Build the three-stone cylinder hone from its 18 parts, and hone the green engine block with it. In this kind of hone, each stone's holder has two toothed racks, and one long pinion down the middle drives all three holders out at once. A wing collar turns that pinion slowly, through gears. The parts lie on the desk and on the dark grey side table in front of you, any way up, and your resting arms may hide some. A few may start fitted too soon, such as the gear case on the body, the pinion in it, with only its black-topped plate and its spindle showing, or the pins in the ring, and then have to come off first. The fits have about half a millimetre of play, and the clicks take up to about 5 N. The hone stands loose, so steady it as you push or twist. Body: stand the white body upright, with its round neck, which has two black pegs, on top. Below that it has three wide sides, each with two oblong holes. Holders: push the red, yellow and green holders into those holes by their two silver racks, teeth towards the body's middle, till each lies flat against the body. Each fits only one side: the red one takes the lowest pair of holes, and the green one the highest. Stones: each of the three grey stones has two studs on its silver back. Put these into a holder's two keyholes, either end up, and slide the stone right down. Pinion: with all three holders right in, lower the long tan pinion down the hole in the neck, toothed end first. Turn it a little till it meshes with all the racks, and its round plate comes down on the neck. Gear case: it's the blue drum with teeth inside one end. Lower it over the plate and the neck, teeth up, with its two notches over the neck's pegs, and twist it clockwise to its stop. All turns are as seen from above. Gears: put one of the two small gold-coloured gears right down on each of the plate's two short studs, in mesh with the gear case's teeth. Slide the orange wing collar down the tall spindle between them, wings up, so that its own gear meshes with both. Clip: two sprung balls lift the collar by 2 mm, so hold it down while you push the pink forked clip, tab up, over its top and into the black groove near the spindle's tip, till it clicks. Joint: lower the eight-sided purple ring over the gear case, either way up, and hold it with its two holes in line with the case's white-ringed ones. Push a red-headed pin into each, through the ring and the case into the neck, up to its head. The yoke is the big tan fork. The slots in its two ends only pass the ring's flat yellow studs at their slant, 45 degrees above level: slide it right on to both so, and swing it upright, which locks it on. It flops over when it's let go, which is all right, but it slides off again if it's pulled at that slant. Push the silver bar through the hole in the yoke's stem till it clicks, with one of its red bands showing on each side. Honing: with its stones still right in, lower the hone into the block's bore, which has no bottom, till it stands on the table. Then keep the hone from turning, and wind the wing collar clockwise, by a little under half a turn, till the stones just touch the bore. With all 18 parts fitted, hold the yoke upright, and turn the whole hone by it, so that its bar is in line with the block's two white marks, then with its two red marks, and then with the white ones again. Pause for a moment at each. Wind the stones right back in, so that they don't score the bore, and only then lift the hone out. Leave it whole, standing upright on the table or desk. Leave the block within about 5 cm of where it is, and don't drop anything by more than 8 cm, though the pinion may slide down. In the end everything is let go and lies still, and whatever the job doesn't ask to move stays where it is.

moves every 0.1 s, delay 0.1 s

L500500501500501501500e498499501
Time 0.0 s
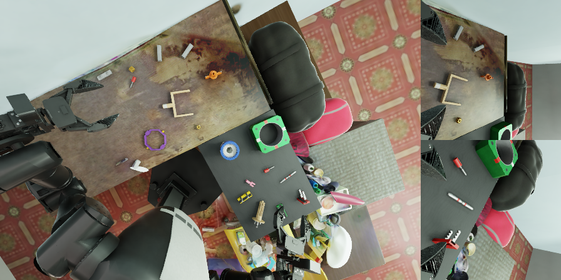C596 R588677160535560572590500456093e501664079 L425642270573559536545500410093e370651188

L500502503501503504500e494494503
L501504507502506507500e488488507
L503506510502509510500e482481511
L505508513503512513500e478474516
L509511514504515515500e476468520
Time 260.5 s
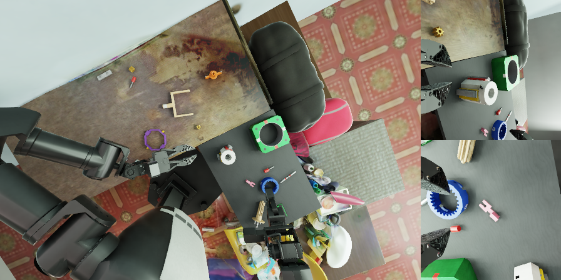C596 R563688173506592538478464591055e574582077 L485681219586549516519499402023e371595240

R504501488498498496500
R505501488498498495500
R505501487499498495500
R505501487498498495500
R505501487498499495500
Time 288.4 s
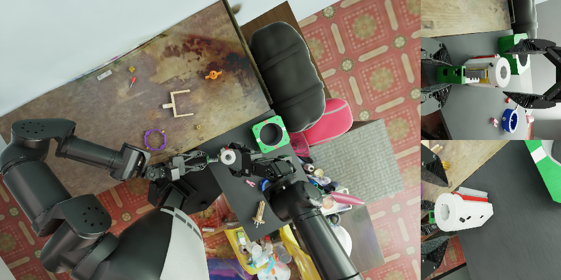C596 R518684213450586498503500400077e566574147 L497696209586549510511500401028e372623234

R499506499500500500460e504508498
R497501500500500501460
R499499500500500500460
R500500500500500500460
R500500500500500500460
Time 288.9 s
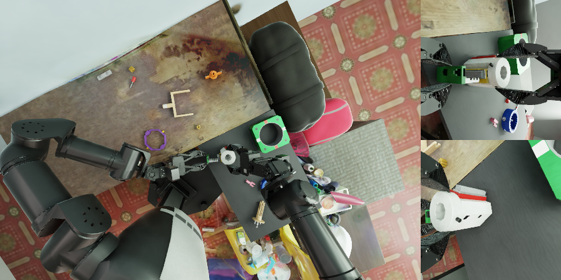C596 R517686213450586498503500400063e567576147 L497696209586549510511500401028e372623234

R500500500500500500460
R500500500500508500490
R500499501500516500490
R500499500500518500490
R500499499500518500490
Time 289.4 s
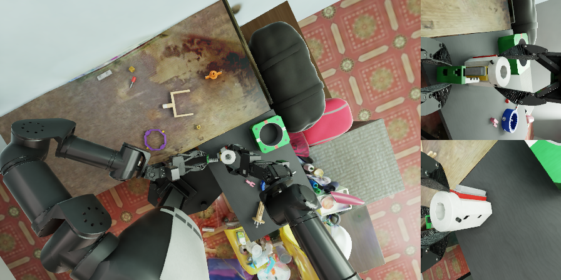C596 R517686214450586506488500401063e568574145 L497696209586549510511500401028e372623234

R500499499500518500490
R500499499500518500490
R500499500500518500490
R501499501500518499490
R501499500500518499490
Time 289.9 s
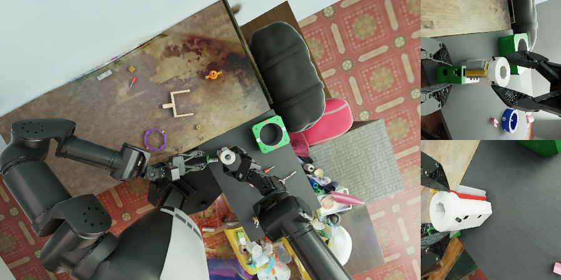C596 R517686214455586522455499411063e569571140 L497696209586549510511500401028e372623234

R502499500500518500490
R502499501500518500490
R502499501500518500490
R501499500500517500490
R501499500500518500490
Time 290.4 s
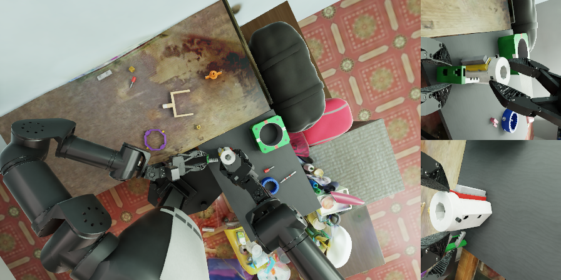C596 R518686214465587536428499431063e571571137 L497696209586549510511500401028e372623234

R499499500500518500490
R499499500501517500490
R499499501501517500490
R499499500500518501490
R499499500500518501490
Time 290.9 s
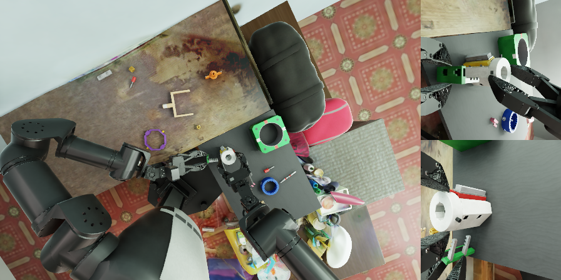C596 R519686214480587545409500459063e572573135 L497696209586549510511500401028e372623234

R499499500500518500490
R498499501500518500490
R497500501500517501490
R498500500500517501490
R498500499500518501490
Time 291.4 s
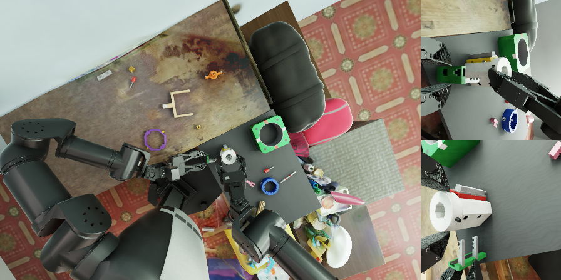C596 R520686215496587550400500492063e573577137 L497696209586549510511500401028e372623234

R497500499500518501490
R497500499500517500490
R497499500500517500490
R497500499500517501490
R497500499500517501490
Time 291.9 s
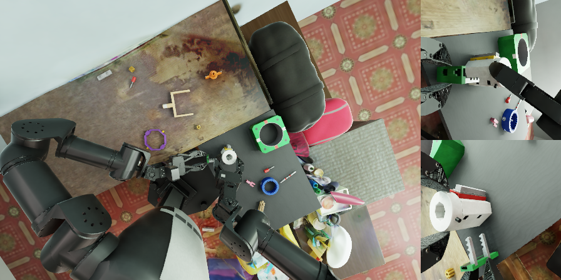C596 R521686215513587548403501526063e572584141 L497696209586549510511500401028e372623234

R497500499500517501490
R496500500501518501490
R497500499500518500490
R495502499500509501490
R496503501
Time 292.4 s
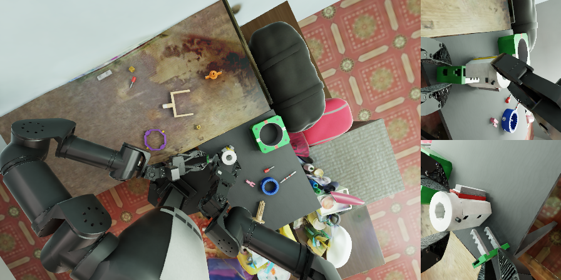C596 R520686214528587542416500554063e569592148 L497696209586549510511500401028e372623234

R500503501
R501504500
R502505500
R502506500
R501506499
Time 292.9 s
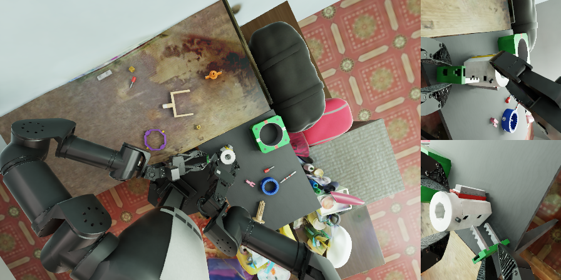C596 R520686215527586543416499555063e568593148 L497696209586549510511500401028e372623234

R501506499
R502506498
R502506498
R501506498
R501506498
R502506498
R502506498
R501506498
R501506498
R502506498
R502506498
R501506498
R501506498 L502500501
R502506498 L505500502
R502506498 L506499502
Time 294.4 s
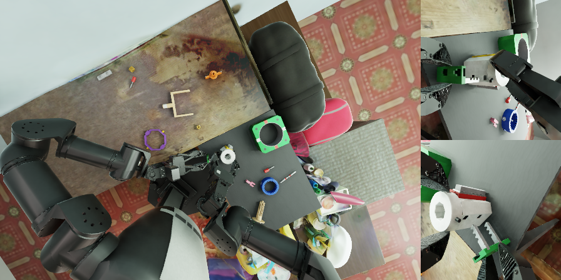C596 R520686215527586543416499555063e568593148 L498696209586549510511500401028e372623234

R501506498 L504499502
R501506498 L504499501
R502506498 L504500502
R502506498 L505499502
R501506498 L504500502
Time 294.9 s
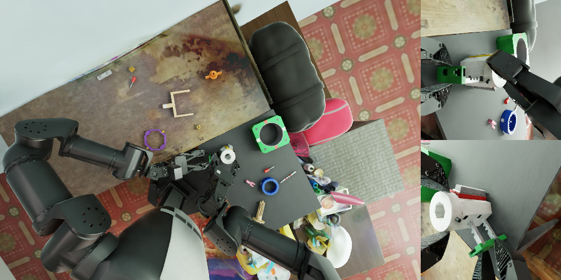C596 R520686215527586543416499555063e568593148 L500696210586549510511500401028e373624234

R501506498 L504499501
R502506498 L503499501
R502506498 L503499501
R501506498 L503499501
R501506498 L503499501
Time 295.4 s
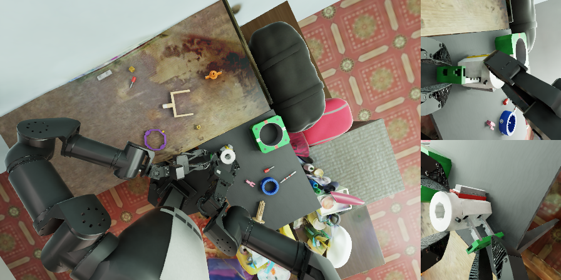C596 R520686215527586543416499555063e568593148 L502696210586549510511500401028e374625234

R502506498 L503499501
R502506498
R501506498 L502499500
R501506498 L502499501
R502506498 L503499501
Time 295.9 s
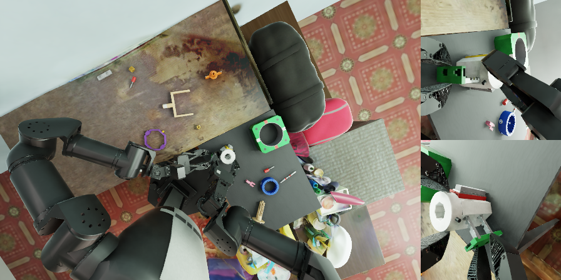C596 R520686215527586543416499555063e568593148 L502696210586550510511500401028e374626234

R502506498 L503499501
R501506498 L503499500
R501506498 L503499500
R502506498 L503500501
R502506498 L502500501
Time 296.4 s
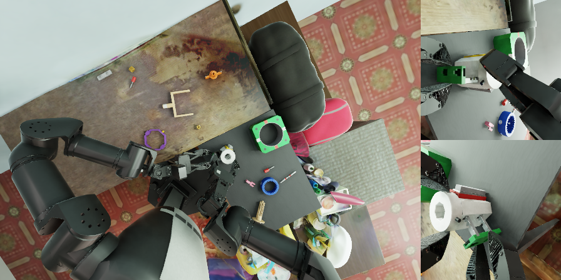C596 R520686215527586543416499555063e568593148 L504696211586549510511500401028e375627234

R501506498 L501499500
R501506498
R502506498
R502506498
R501506498
R501506498
R502506498
R502506498
R501506498
R501506498
R502506498
R502506498
R501506498 L503500500
R501506498 L506500501
R502506498 L507500501
R502506498 L507500501
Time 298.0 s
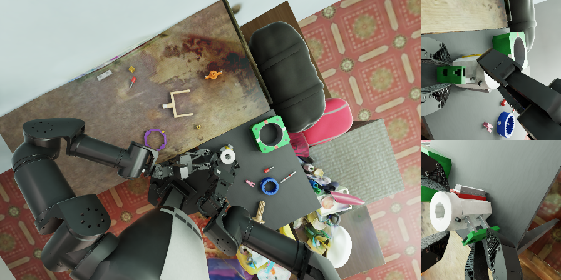C596 R520686215527586543416499555063e568593148 L505696211586549510511500401028e376628234

R501506498 L506500501
R501506497 L506500501
R502506497 L506500501
R501506498 L505500501
R501506497 L505500500
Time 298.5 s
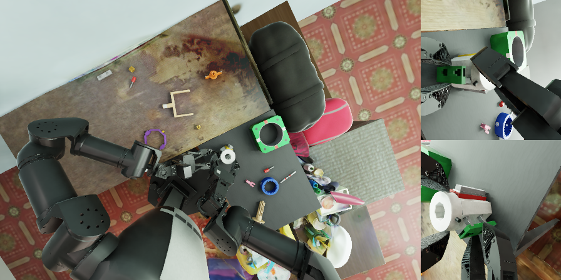C596 R520686215527586543416499555063e568593148 L508696211586549510511500401028e377630234

R501506497 L503500500
R501506497 L503500500
R501506497 L503500500
R501506497 L504500500
R501506497 L503500500
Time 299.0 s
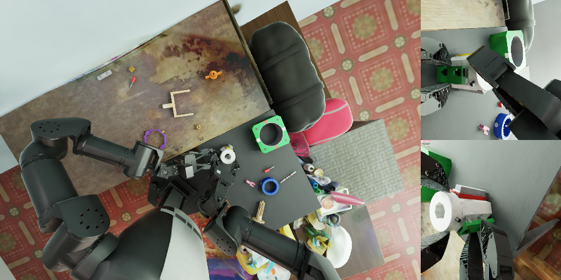C596 R520686215527586543416499555063e568593148 L510696211586549510511500401028e378632234

R501506497 L503500500
R501506497 L503500500
R501506497 L503500500
R501506497 L503500500
R501506497 L503500500
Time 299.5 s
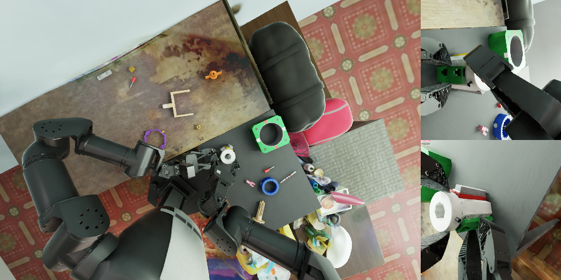C596 R520686215527586543416499555063e568593148 L511696212586549510511500401028e379633234

R501506497 L503500500
R501506497 L503500500
R501506497 L503500500
R501506497 L503500500
R501506497 L503500500
